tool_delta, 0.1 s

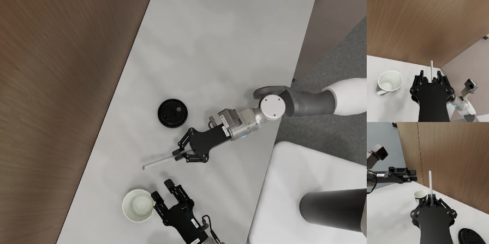R -17 881 101, -90 -2 -44, -44 1 90, 7. L -47 830 15, -59 6 81, 58 -66 47, 47. Camera 1058, 0 98 20, 100 0 0

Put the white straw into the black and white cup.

R506493511501504499496 L500500500500500500499
